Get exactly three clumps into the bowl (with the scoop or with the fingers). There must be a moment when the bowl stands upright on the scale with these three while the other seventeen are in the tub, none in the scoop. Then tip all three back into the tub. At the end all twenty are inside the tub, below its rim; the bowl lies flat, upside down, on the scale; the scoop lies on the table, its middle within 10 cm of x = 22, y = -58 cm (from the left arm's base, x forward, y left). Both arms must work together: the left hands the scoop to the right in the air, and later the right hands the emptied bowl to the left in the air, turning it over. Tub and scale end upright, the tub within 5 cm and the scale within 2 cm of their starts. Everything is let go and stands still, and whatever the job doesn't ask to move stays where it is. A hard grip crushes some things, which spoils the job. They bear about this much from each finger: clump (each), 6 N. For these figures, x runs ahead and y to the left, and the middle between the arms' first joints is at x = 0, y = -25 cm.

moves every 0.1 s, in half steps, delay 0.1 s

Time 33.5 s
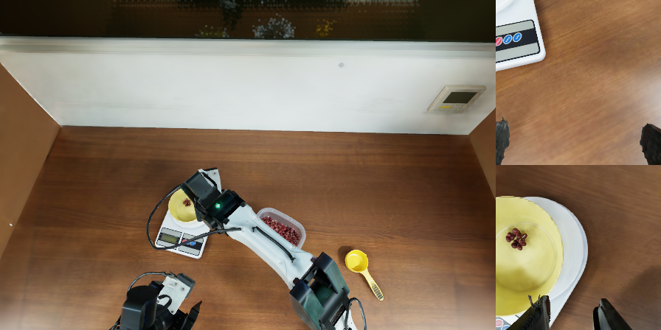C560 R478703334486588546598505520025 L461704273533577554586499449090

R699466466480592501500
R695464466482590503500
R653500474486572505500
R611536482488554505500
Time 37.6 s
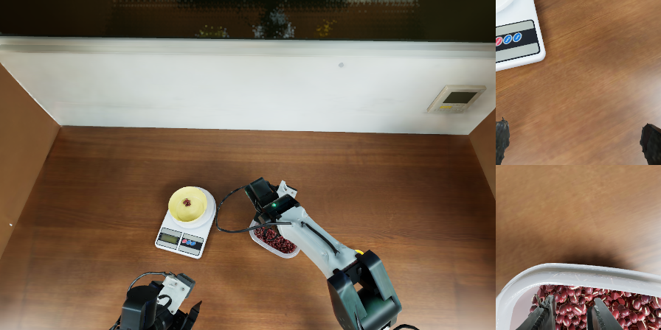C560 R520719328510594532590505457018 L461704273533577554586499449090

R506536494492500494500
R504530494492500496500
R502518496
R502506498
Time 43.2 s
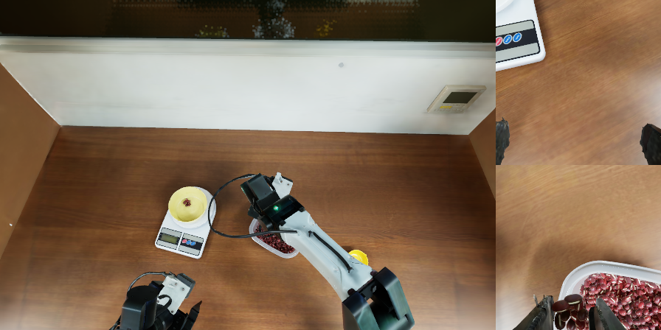C560 R510703332499588547593518468020 L461704273533577554586499449090

R323490531517418483500
R323496529517416481500
R317490527519412483500
R317486525519412485500
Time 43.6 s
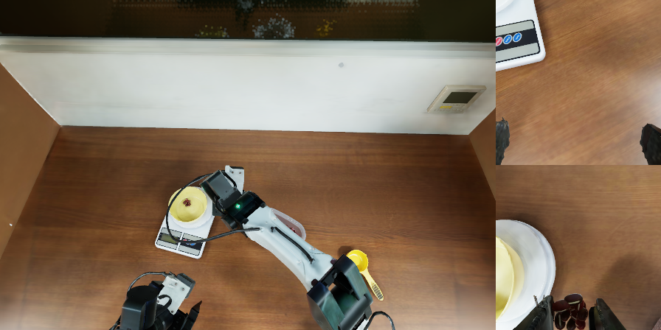C560 R482702338485584553599513508020 L461704273533577554586499449090

R343514516511420483500
R368542509505430482500
R418568498497450482500
R452578492495466486500
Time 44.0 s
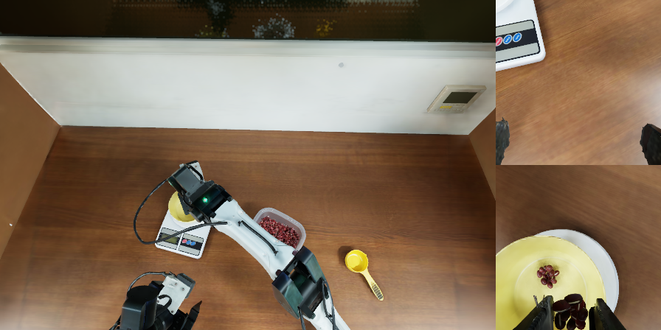C560 R459707342474583549591503542020 L461704273533577554586499449090

R473566487494478490500
R480550491494486494500
R478524493496488498500
R480506491498490502500
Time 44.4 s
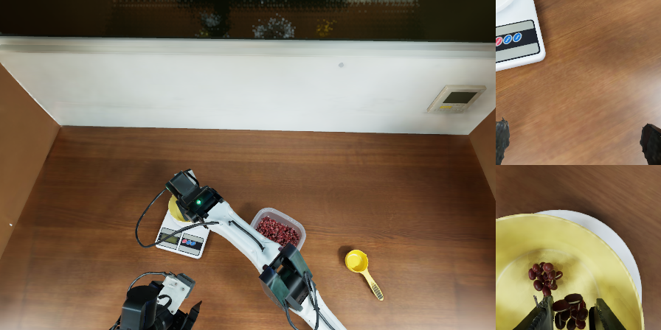C560 R458719342477587544587498549020 L461704273533577554586499449090

R480494491500490504500
R480492491500490504500
R481494489498490502500
R481494489498492502500
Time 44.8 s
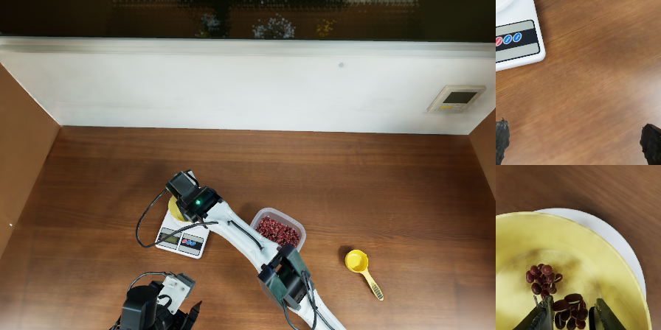C560 R457720342477587544587498549020 L461704273533577554586499449090

R484492491500492504500
R490500495
R496504496
R504506496
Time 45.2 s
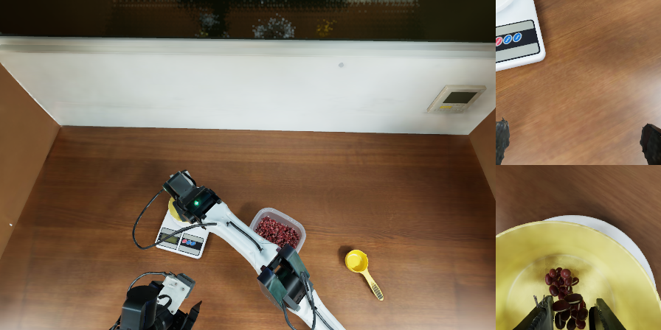C560 R454719341474586543585500552020 L461704273533577554586499449090

R506506498
R506506498
R506504498
R502496502
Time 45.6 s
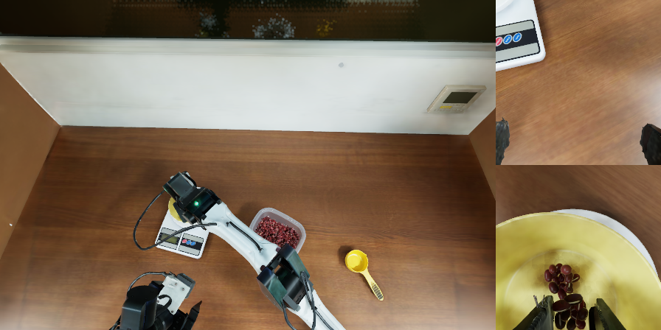C560 R455720340474587542585499553020 L461704273533577554586499449090

R500490502
R500490502
R500492502
R500492502
R500490504
R498490504
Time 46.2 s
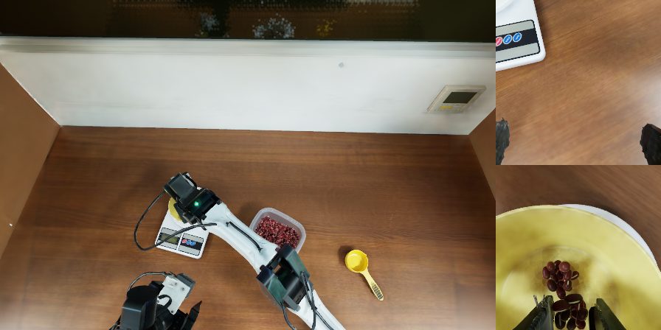C560 R455721340475587542585499553020 L461704273533577554586499449090

R498490504
R498490504
R498490504
R498490504
R498490504
R498490504500502502505
R498490504500502502505
R498494504
R502506500
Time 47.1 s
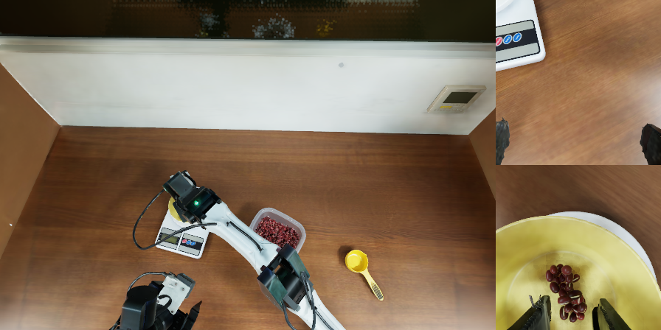C560 R455719341474587543585500553024 L461704273533577554586499449090

R504510498
R504510498
R502480498502500502500
R500450500506500506500
R512410497509506512500
R524372497513512517500
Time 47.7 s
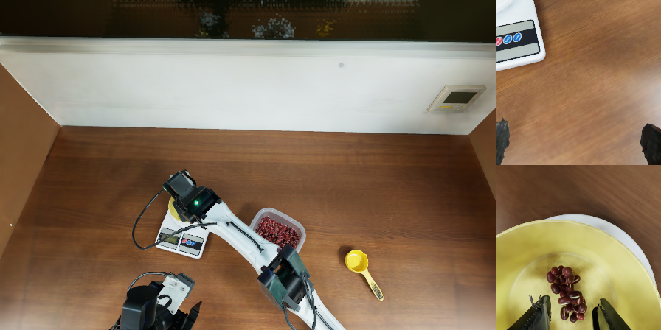C560 R455717341473586543585500553024 L461704273533577554586499449090

R575382482507536516500
R625414468497558510500
R664462460484578505500
R680488465480590503500
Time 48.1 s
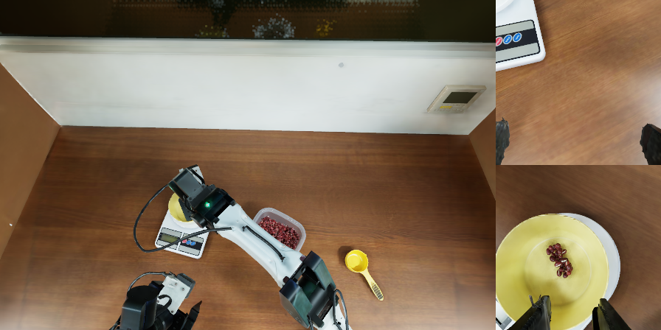C560 R465700335475584548592505539024 L461704273533577554586499449090

R686502463478594501500
R682500461480596503500
R678492459482596505500
R676490457484596505500
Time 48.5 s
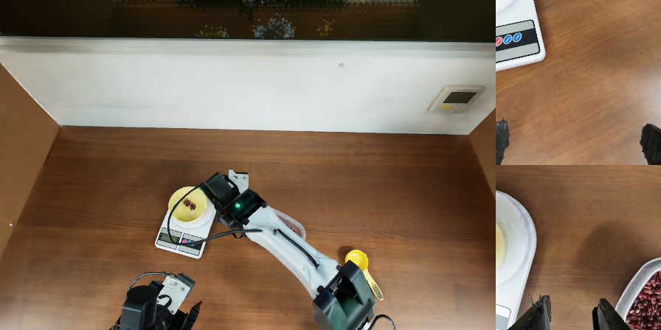C560 R495700328498591541600505493024 L461704273533577554586499449090

R676496455484594503500
R674502453484590503500
R628536464486570503500
R585568474486548505500
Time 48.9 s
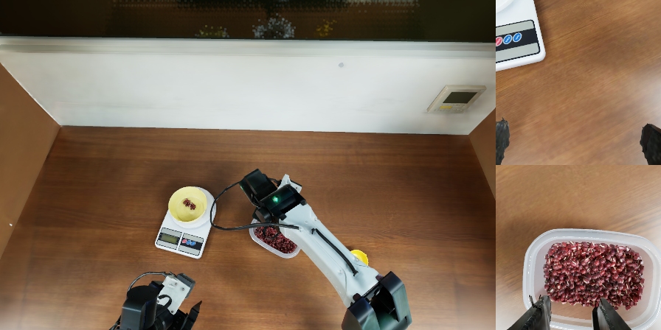C560 R523698321514595528585503448024 L461704273533577554586499449090

R539584480488526505500
R517582479488512505500
R509556484490504502500
R511540485490502499500
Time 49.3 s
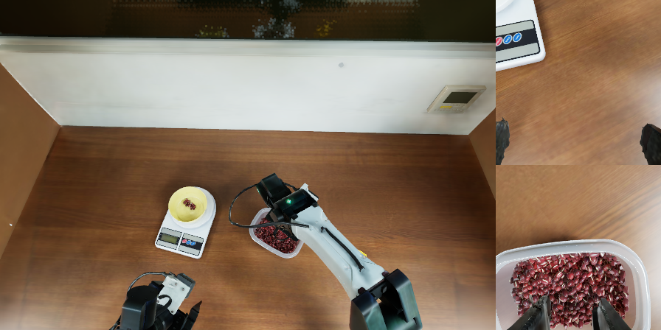C560 R529707320515596523576504436024 L461704273533577554586499449090

R509528490492502496500
R509528490494502496500
R509528490494502496500
R509528490492502496500
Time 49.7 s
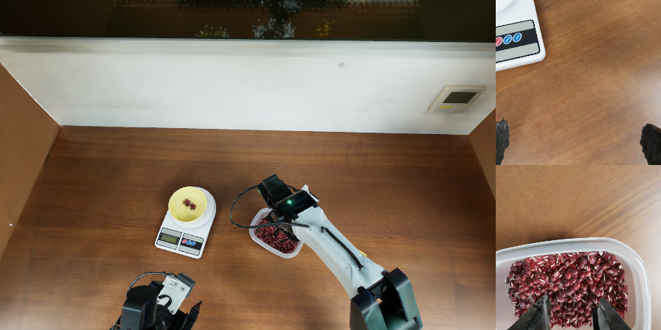C560 R529708319514597522576504435024 L461704273533577554586499449090

R508522492494502496500
R506516494
R504510496
R502504500
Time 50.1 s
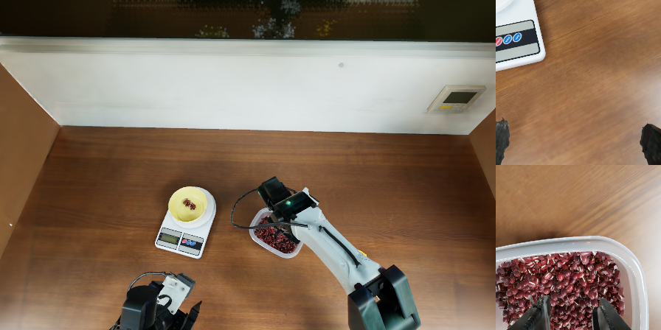C560 R530711318515597519576501435024 L461704273533577554586499449090

hold
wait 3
R502516504502500498493
R504532506502498498493
R508544504502498496500
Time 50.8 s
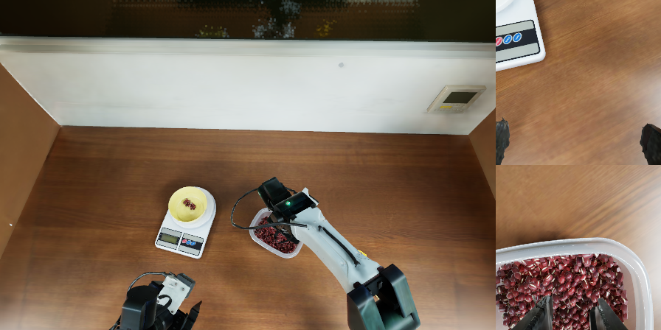C560 R530713319515597520576502435020 L461704273533577554586499449090

R510546503502498494500
R510542505504498494500
R510538505504496494500
R510522501502496494500
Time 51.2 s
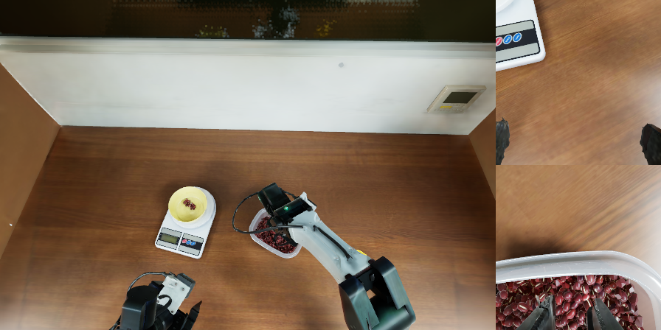C560 R530721320515596522575503434018 L461704273533577554586499449090

R508508500500496494500
R504498502502496496500
R504496504
R504496504
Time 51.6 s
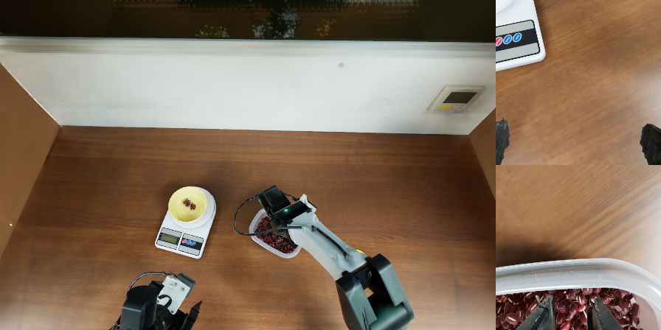C560 R531723319516596522575502434018 L461704273533577554586499449090

R504496502
R502496502
R502496502
R500496502
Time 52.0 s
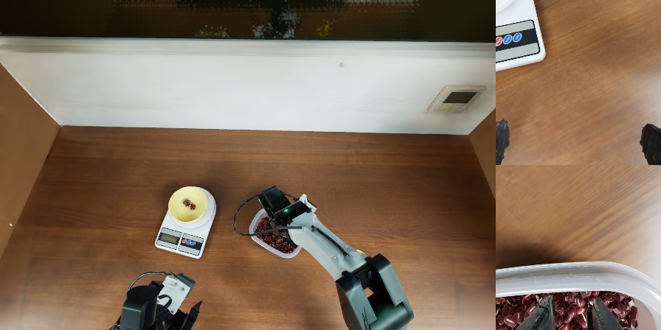C560 R532723319517596522576502435018 L461704273533577554586499449090

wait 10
R500504500498500498500
R500510500
R500514498496498498500
R500518498494498496500
R500518498494498496500
R500518498
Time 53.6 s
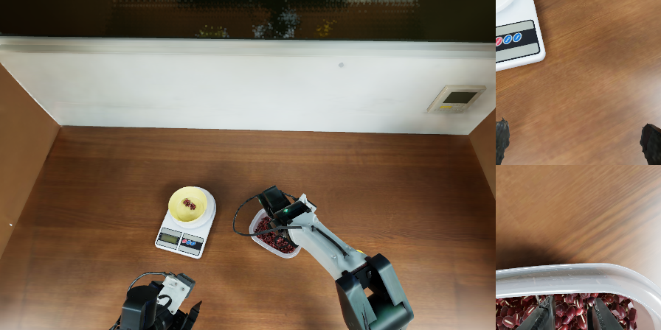C560 R532724319518596522576501436018 L461704273533577554586499449090

R500512500
R500510500
R500510500
R500510500
R500508500
R498506500
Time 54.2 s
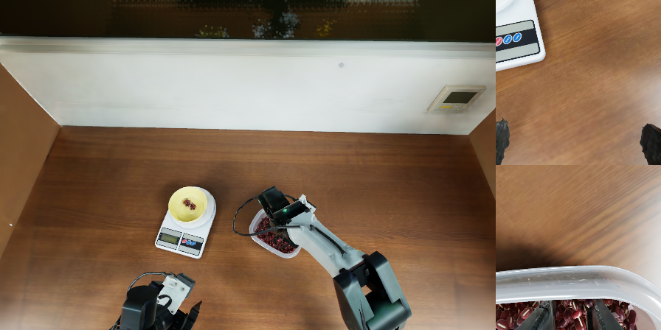C560 R532725319518596521577499436018 L461704273533577554586499449090

hold
hold
R496496502
R496496502
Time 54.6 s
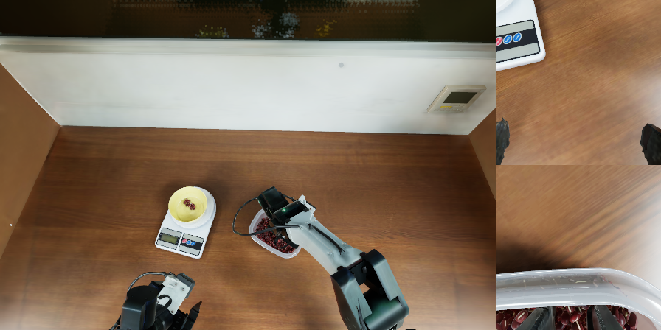C560 R532726319519596520577498436018 L461704273533577554586499449090

R498496502
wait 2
R498502502500502502507
R498508502500502502507
R496512502
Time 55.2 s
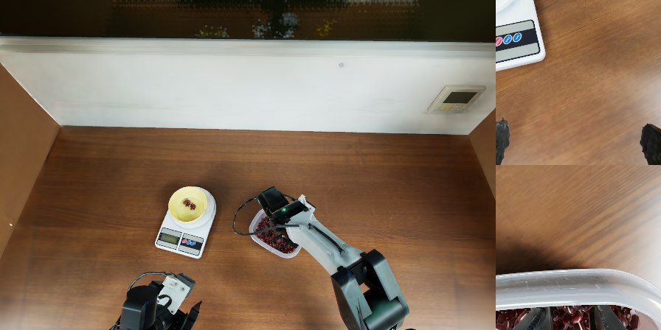C560 R532726319519596520577498436022 L461704273533577554586499449090

R494514504
R494510504
R494506504
R496502504
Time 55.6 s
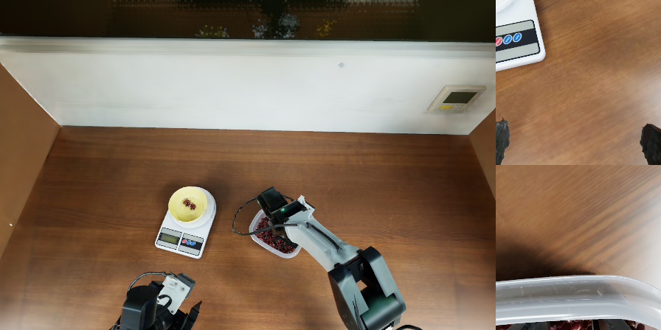C560 R532728319520596519577497436024 L461704273533577554586499449090

R496500504
R496500504
R496500504
R496500502
hold
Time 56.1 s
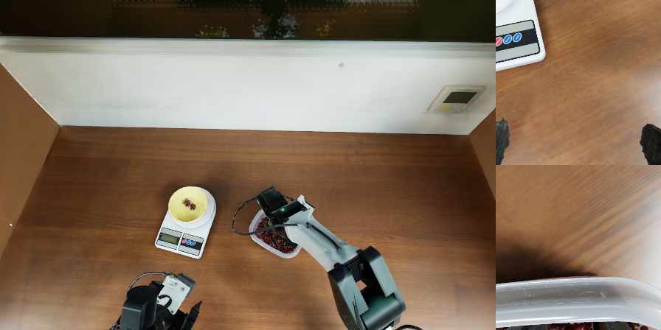C560 R532728320519596520577498436024 L461704273533577554586499449090

hold
R498500500500502502495
R498500500500502502495
hold
hold
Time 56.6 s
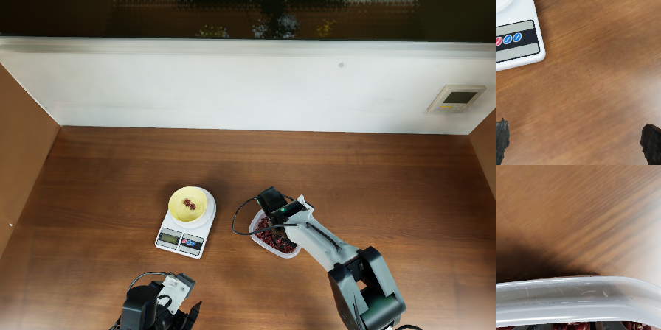C560 R531728320519596520577498436021 L461704273533577554586499449090

hold
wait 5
R498474506508500504500
R495448510514500507500
R493412514523500511500
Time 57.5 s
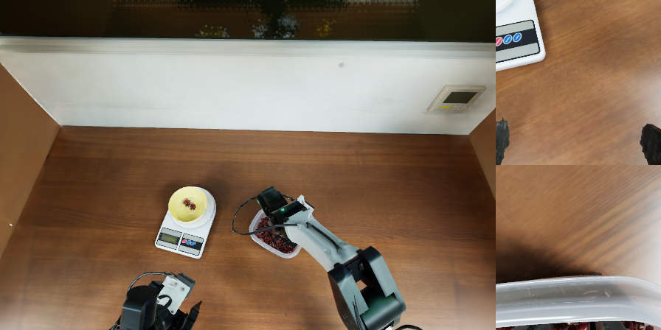C560 R531728320518596520576499435021 L461704273533577554586499449090

R491380518531500516500
R481360519539496518500
R473356515539490518500
R423394522534468508500
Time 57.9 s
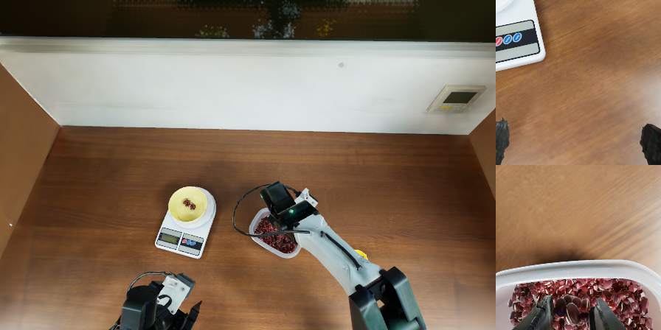C560 R529712323510593534576515437021 L461704273533577554586499449090

R369428527530446497500
R333462526525426485500
R331490526521420477500
R337504526521418471500
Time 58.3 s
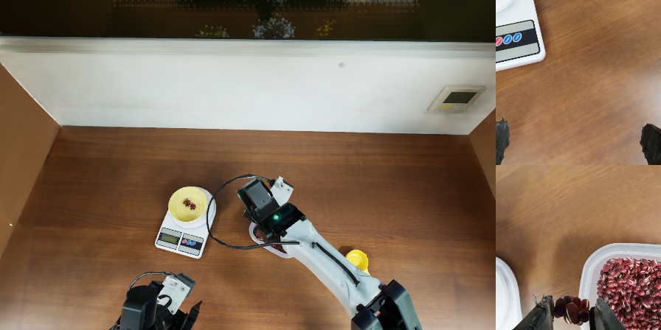C560 R506700329494586551588528462021 L461704273533577554586499449090

R335500528522414469500
R331494528524412469500
R329492527525410471500
R331500522523412473500
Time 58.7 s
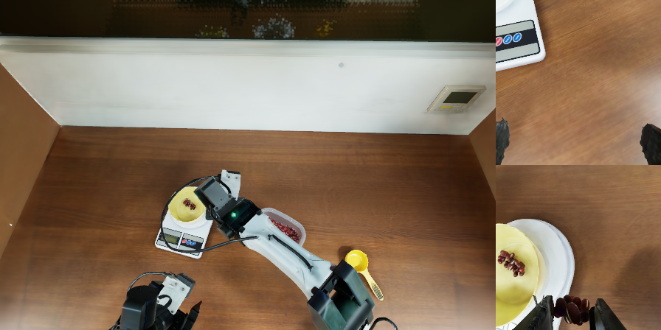C560 R478700335481581555598520505021 L461704273533577554586499449090

R335510518519414471500
R376542508511432471500
R414570500505448474500
R460584492497466476500
